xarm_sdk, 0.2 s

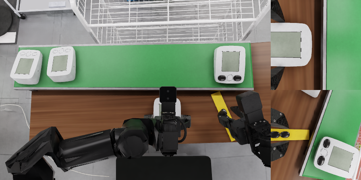R 382 -230 90, 45 15 -88, 32 -95 1, 31. L 377 -27 56, 31 -1 -95, -4 -100 0, 98. Camera 309 -12 905, 19 11 -98, -2 -99 -12
right.set_servo_cartesian([382.1, -229.9, 90.3, 179.6, -28.2, 19.0])
right.set_gripper_position(269)
left.set_servo_cartesian([376.8, -26.7, 56.2, -180.0, -18.0, -2.4])
left.set_gripper_position(849)

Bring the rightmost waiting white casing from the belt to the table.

right.set_servo_cartesian([380.1, -229.8, 73.2, 179.4, -28.3, 19.0])
right.set_gripper_position(266)
left.set_servo_cartesian([374.7, -25.9, 76.6, -179.9, -18.0, -2.4])
left.set_gripper_position(850)
